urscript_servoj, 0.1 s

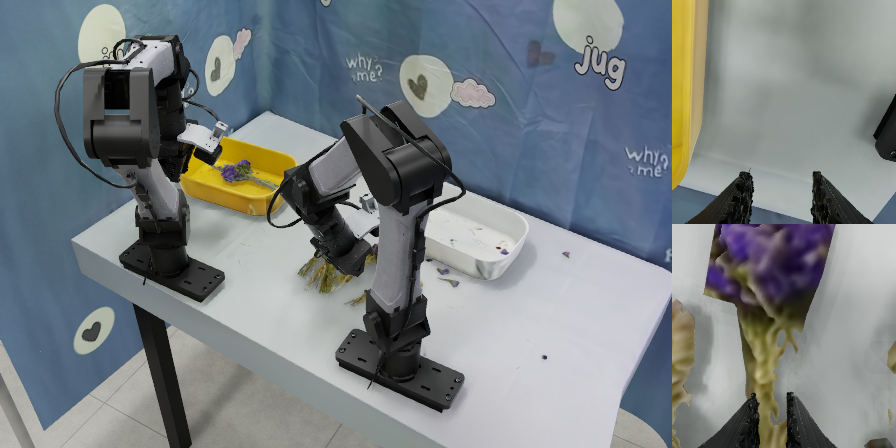R joints 63 89 39 -38 25 83, 167 -61 16, 39 -16 -91, -37 -93 1, 14. L joints 30 63 50 -77 0 104, 132 305 122, -1 0 -100, -97 -26 1, 30. Camera -685 -513 927, 66 38 -64, 50 -87 0
servoj([1.0980, 1.5454, 0.6871, -0.6688, 0.4301, 1.4515]) # right
rq_move(218) # right
servoj([0.5204, 1.1066, 0.8805, -1.3495, 0.0035, 1.8116]) # left
rq_move(174) # left

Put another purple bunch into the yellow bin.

servoj([1.0857, 1.4900, 0.6973, -0.7367, 0.4258, 1.4380]) # right
rq_move(220) # right
